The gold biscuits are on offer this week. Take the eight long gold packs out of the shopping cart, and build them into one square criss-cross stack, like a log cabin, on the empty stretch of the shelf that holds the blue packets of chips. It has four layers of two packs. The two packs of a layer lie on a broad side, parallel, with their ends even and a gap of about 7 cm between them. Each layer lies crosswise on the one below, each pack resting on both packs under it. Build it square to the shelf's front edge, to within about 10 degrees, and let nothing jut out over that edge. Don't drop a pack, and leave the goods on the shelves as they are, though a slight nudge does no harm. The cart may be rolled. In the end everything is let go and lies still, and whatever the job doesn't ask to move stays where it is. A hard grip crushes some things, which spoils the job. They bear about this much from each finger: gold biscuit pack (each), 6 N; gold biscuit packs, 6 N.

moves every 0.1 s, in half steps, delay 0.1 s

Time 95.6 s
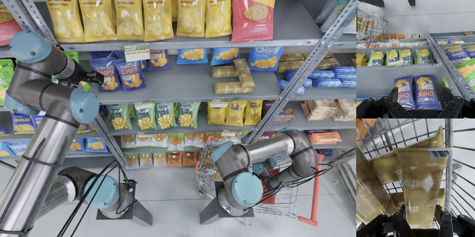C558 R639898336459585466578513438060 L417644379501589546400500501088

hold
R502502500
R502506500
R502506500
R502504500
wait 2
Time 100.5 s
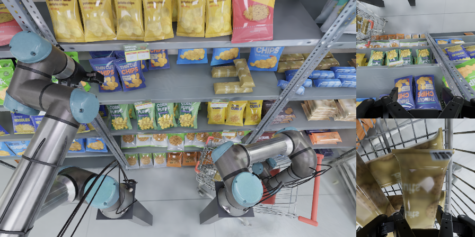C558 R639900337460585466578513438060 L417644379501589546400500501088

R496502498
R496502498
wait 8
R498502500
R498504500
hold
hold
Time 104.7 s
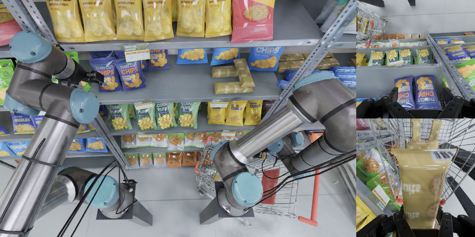C558 R613778370453586521458499409060 L417644379501589546400500501088

R441268567498562496500
R441270565498560496500
R441272563498560496500
R441276567498558496500
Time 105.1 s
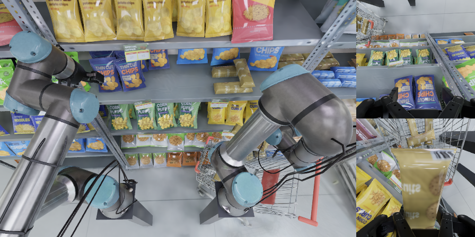C558 R606750379461587531436499423060 L417644379501589546400500501088

R436278571498556496500
R430288583500552496500
R425294596504546498500
R412308616506540498500
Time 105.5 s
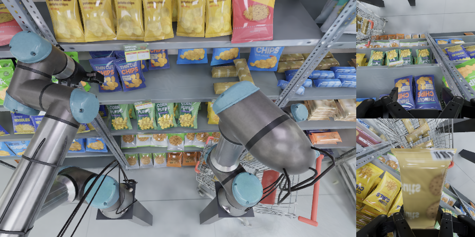C558 R599725388471588538420499440060 L417644379501589546400500501088

R403320631510534501500
R396344649512530501500
R394364661514528503500
R399392667516530503500
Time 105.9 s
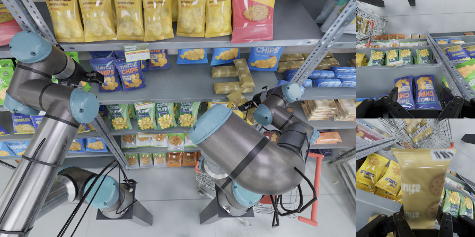C558 R588705404477587544412501452060 L417644379501589546400500501088

R405416669516534505500
R415446668516540505500
R425466666516546505500
R434486661514548505500
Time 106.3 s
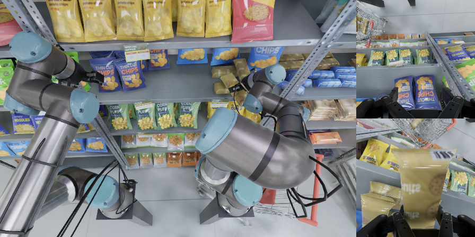C558 R577696424482584552406502465060 L417644379501589546400500501088

R442498657514550507500
R451506644512546507500
R457510630512542505500
R467514604510532505500
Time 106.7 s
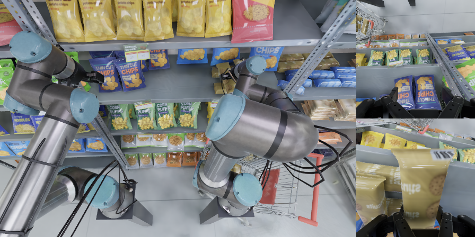C558 R571696442492581558401501485060 L417644379501589546400500501088

R476518585508524502500
R483520561506514502500
R490520544506508500500
R494520530504504500500
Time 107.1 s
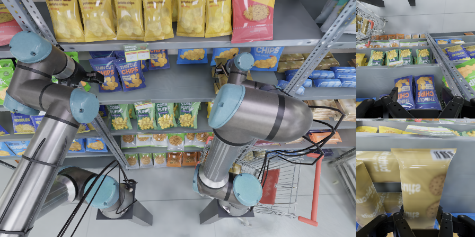C558 R568699452496579561400500494060 L417644379501589546400500501088

R497518520
R499514514
R499510510
R500506506
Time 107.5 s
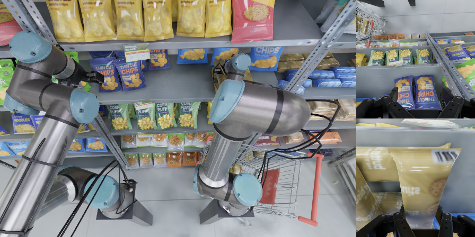C558 R568701454497578562400500495060 L417644379501589546400500501088

R500504504
hold
hold
hold
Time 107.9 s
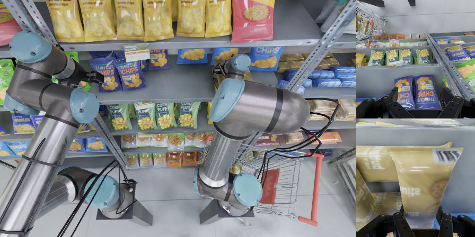C558 R568702455497578562400500495060 L417644379501589546400500501088

hold
R500500500502500500511
R500500498502500500511
R500500498502500500511
R498500498502500500511
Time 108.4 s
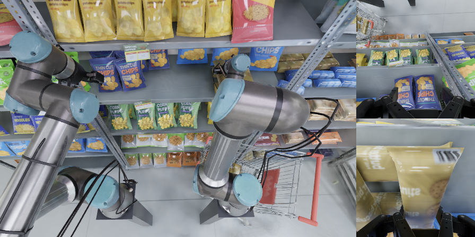C558 R568702455497578562400500495064 L417644379501589546400500501088

R500494494502500500507
R501490490
R501480478
R502468468
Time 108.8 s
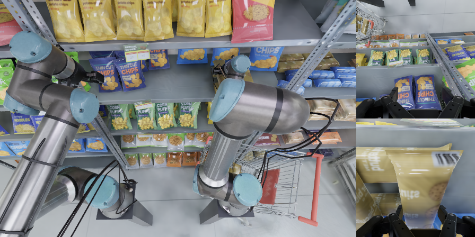C558 R568702454497578563400500495071 L417644379501589546400500501088

R501462442500494500500
R502458418498488500500
R504466386492476498517
R503474360488464497517
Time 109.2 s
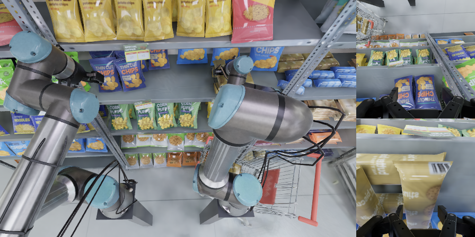C558 R568697446495578562400500492071 L417644379501589546400500501088

R510502340482448495517
R519528327480436493517
R533564329480426491511
R546594336483418489500
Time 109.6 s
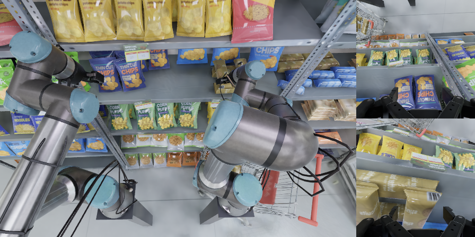C558 R570699427484583554405501470087 L417644379501589546400500501088

R562624349485414489500
R575646362487410487500
R585662372489410487500
R588672376491408488500
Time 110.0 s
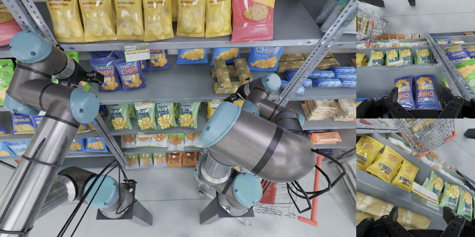C558 R578714409472587539422503438087 L417644379501589546400500501088

R592678381491408490500
R594680381491406490500
R596680381491406490500
R596682381491406488500
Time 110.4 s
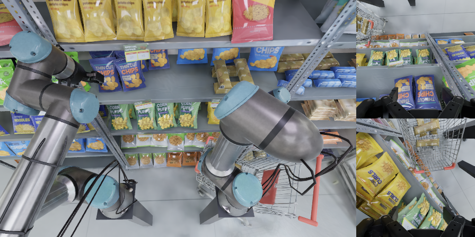C558 R589736395465591523451503413087 L417644379501589546400500501088

R594684383493406490500
R592684387495408490500
R588688392496406492500
R583692398498406492500
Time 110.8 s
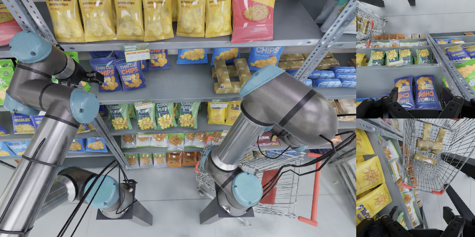C558 R601758381463593506488502401087 L417644379501589546400500501088

R579696406502404494500
R574702414504402496500
R570704417506400498500
R566706421506400500500
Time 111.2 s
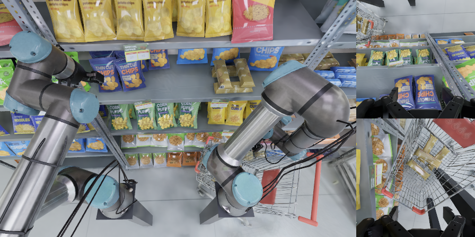C558 R610782370466594493528503404087 L417644379501589546400500501088

R566708423508398500500
R564708423508398500500
R564706425508400500500
R562702427508402500500
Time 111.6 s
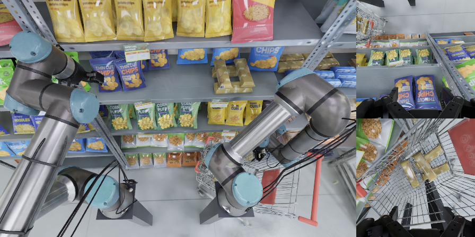C558 R618807361472594483565506424087 L417644379501589546400500501088

R555682435506412500500
R549662440506422500500
R538628454504440500500
R530598463504454500500
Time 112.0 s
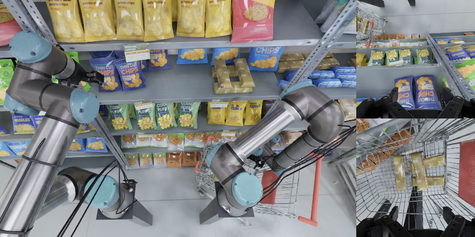C558 R625828354479595476587507452087 L417644379501589546400500501088

R521564477502470500500
R513538487500482500500
R508520492500490500500
R504510496
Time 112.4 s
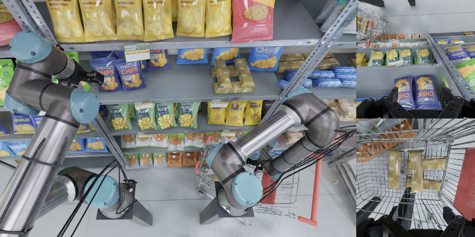C558 R627836351482595475592508463088 L417644379501589546400500501088

R504504498
hold
hold
hold
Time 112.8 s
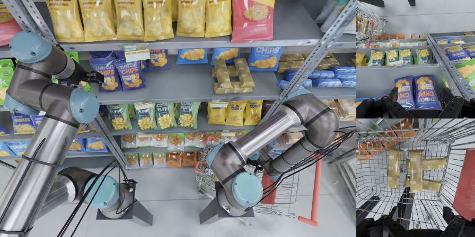C558 R627836351482595475593508464088 L417644379501589546400500501088

hold
hold
hold
R498514502500500500489
R496526502502500502489
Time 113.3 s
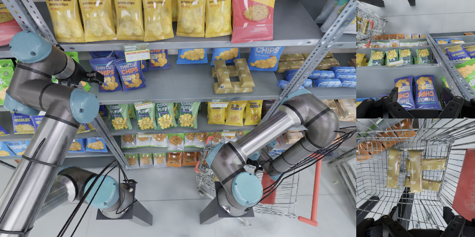C558 R627836351482595474593508464088 L417644379501589546400500501088

R492564506502500504489
R488596507504500506490
R484636509504500508493
R479666511505500510500
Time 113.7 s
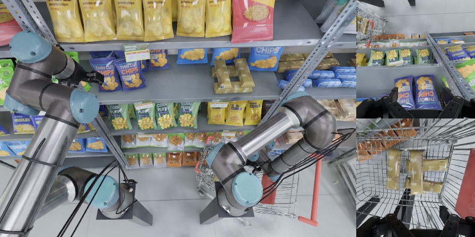C558 R627845351480595475593510464076 L417644379501589546400500501088

R479680511505500510500
R482686509506500508500
R486670507504500506500
R490650503
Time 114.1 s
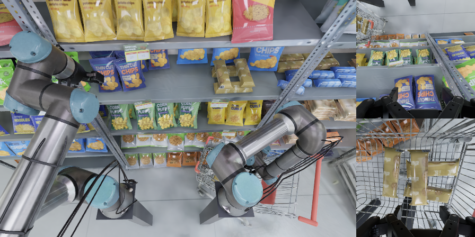C558 R624866353477595477592514464076 L417644379501589546400500501088

R492616502
R494588502
R496556500
R498534500
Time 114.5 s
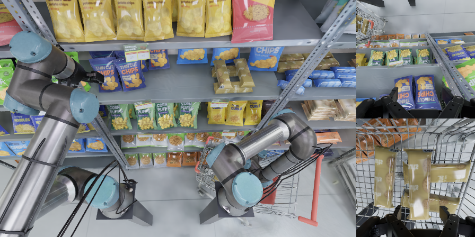C558 R624879353476594478592515464076 L417644379501589546400500501088

R498518500
R498508500
R498504500
hold
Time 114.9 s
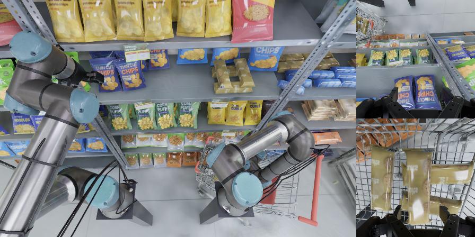C558 R624882353476594478592515464076 L417644379501589546400500501088

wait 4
R500506502
R500514502
R498530506498498502500
R494546508
R492556508496496502500
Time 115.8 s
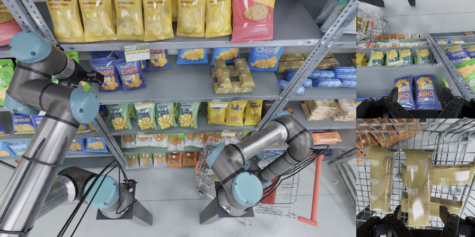C558 R623884353476594477592516465076 L417644379501589546400500501088

R492562508
R492554504
R494544504
R494528502498498500489
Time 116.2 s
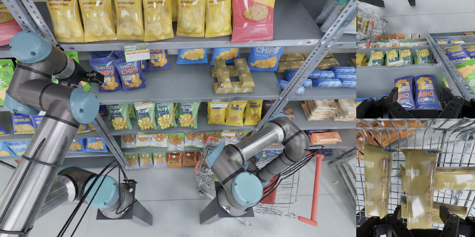C558 R623891354475594476593515466076 L417644379501589546400500501088

R496516500498500500489
R498508500500500500482
R498504500500500500482
R500502500500500500487
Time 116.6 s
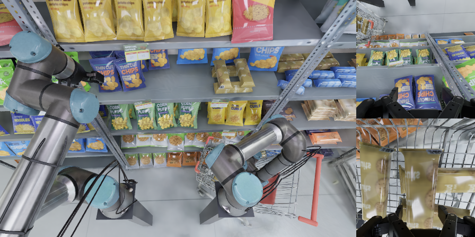C558 R622893354476594476593515466066 L417644379501589546400500501088

R500502500500500500494
hold
hold
hold
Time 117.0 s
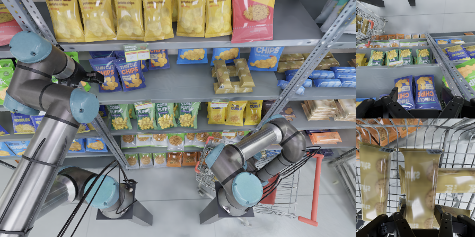C558 R622893354475594476593515466059 L417644379501589546400500501088

hold
R498504500
R498506500
R498506500
R500504500
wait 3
R500504500
R498508500
R498506500
R498506500
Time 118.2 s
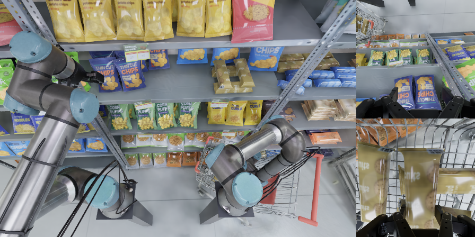C558 R622894354475594476593515466059 L417644379501589546400500501088

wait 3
R500502500
R500504500
R500504500
hold
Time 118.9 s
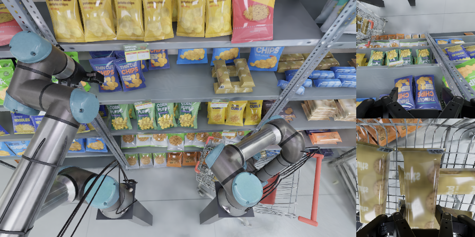C558 R622895354476594476593515466060 L417644379501589546400500501088

hold
hold
hold
R500502500
R500504500
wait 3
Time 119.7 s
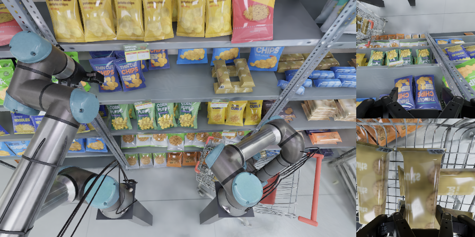C558 R622896354476594476593515466060 L417644379501589546400500501088

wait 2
R500494500
R500490500
R500488500
R500486500
R504488502
R506490502
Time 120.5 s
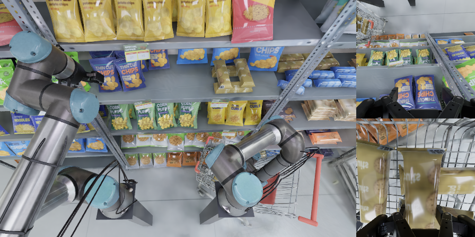C558 R621895354475594475593516466060 L417644379501589546400500501088

R506494502
R506494502
R504496502
R504498502
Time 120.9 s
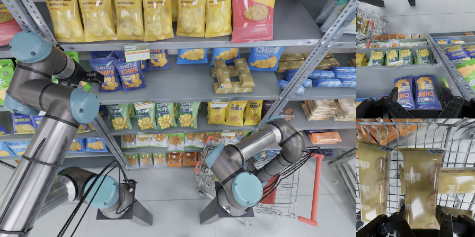C558 R621894354475594476593515466060 L417644379501589546400500501088

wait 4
R500494500
R500488500
R502472498
R504456498
R502428500498510502500
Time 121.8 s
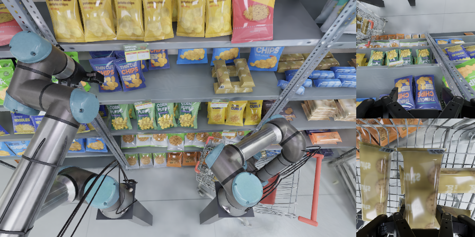C558 R622892354476594476593515466060 L417644379501589546400500501088

R498404502498516502500
R490374509494532502500
R479352515494544502500
R467328524490562501500
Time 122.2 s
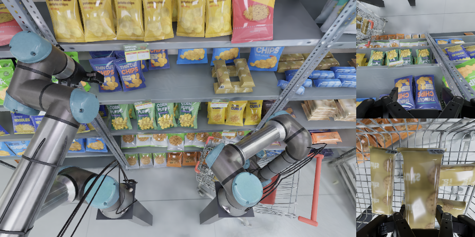C558 R622880355473593477589515458060 L417644379501589546400500501088

R458312532490574501500
R452298540488584501500
R450290545488588499500
R449284551488590499500
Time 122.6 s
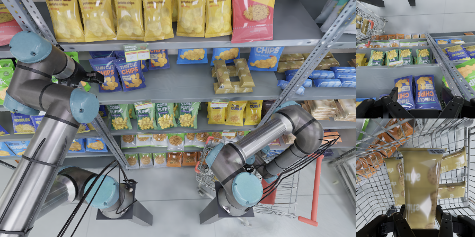C558 R618857359466592482572513432060 L417644379501589546400500501088

R449280555486592497500
R451278558486592497500
R451276558486592497500
R449276557488590497500
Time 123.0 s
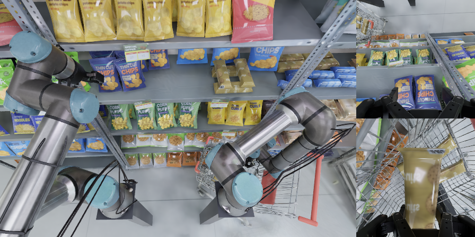C558 R612831366462592491541508409060 L417644379501589546400500501088

R445276555488588497500
R439276551490584497500
R433276549492582498500
R428280542492578498500
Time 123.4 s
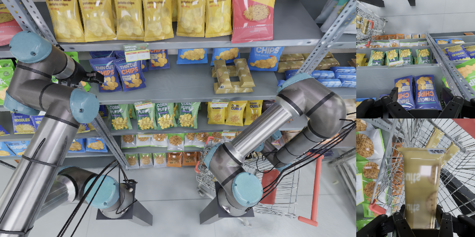C558 R607803373462593501506503400060 L417644379501589546400500501088

R422282538494574498500
R420286534494570498500
R418292532496568498500
R418296530496566496500
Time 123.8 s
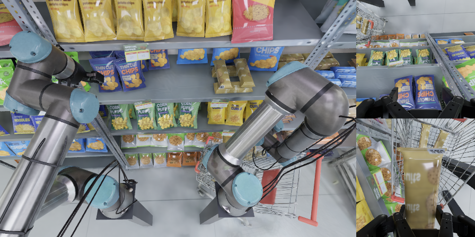C558 R599780377465593509479501402060 L417644379501589546400500501088

R420302528496566496500
R420306528496564496500
R423308526496564498500
R420310528496562498500
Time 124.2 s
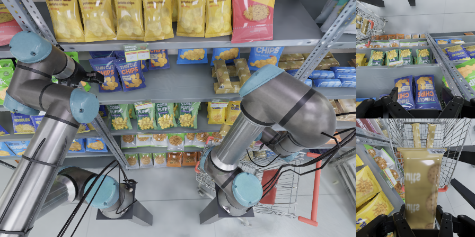C558 R589753382471594517450500413060 L417644379501589546400500501088

R420312530496560498500
R416314538498556498500
R410318545498554498500
R399324557498548498500
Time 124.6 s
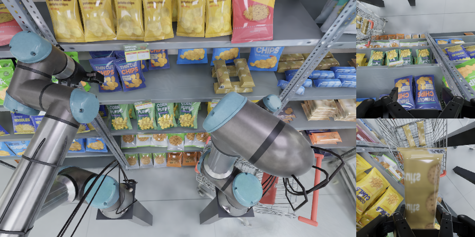C558 R580730386477595522430500428060 L417644379501589546400500501088

R390330569498544498500
R378340584498538500500
R367348597500534500500
R362374605500534500500
